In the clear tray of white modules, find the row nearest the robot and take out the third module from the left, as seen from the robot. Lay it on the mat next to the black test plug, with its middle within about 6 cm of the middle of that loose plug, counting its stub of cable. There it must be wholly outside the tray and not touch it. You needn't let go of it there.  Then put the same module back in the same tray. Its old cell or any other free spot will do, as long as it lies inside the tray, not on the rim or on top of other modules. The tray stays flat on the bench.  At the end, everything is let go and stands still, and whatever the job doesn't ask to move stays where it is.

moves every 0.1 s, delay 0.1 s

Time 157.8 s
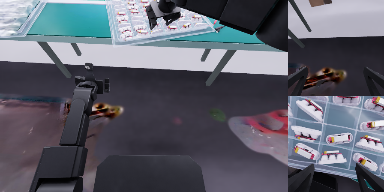C560 R516582385485593533591500541074e575524312 L440630350492553585599513501099e435607232

hold
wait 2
R499504501
R499508502
R499508501
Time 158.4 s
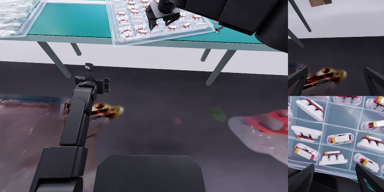C560 R515583385484593534591500541074e575524313 L440630350492553585599513501099e435607232

R500508501
R500507501
R501508501
R500510500
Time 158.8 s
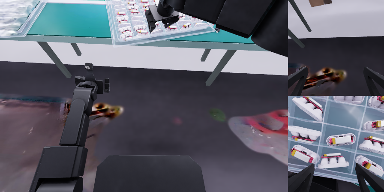C560 R515586385484593534591501541074e574526313 L440630350492553585599513501099e435607232

R501509501
R501507500
R501504500
R501503500
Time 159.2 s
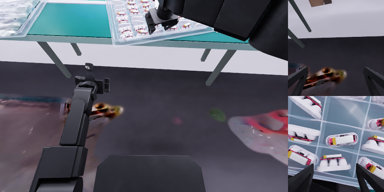C560 R515588385484593533591501541074e573527313 L440630350492553585599513501099e435607232

R501502500
R501502500
R501502500
R501502500
R501502500
R501502500
R501502500
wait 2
R501501500500500499495
R501501500500500499495
R501500500500500500492
